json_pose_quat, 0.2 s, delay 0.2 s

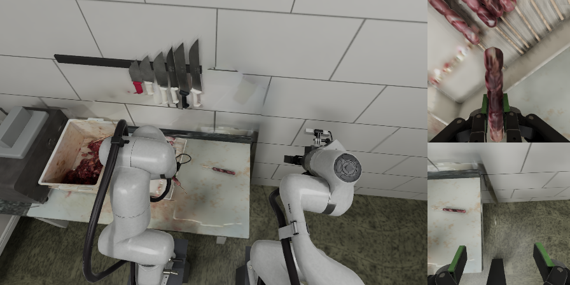R 353 -313 557, 51 0 -86, 0 -100 0, 91. L 424 272 90, -4 -2 -100, 72 -69 -2, 21. Camera -92 -1 1356, 52 4 -85, 10 -100 2
{"right": {"position": [0.353, -0.313, 0.557], "rotation": [0.000, -0.964, -0.001, -0.265], "gripper": 0.091}, "left": {"position": [0.424, 0.272, 0.090], "rotation": [0.001, 0.919, 0.394, -0.022], "gripper": 0.021}}

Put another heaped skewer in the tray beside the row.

{"left": {"position": [0.419, 0.344, 0.100], "rotation": [0.004, 0.819, 0.574, -0.008], "gripper": 0.000}}
